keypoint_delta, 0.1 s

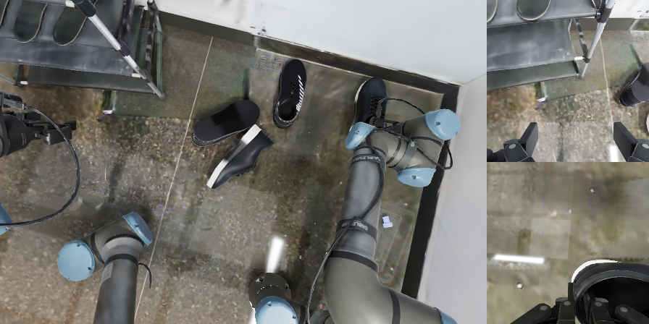R 421 973 157, -23 97 0, 21 4 98, 13. L -442 657 166, 15 88 44, 96 -3 -27, 88. Camera 1079, 0 100 10, 100 0 0

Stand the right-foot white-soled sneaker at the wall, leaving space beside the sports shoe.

R503506505500499510494498484
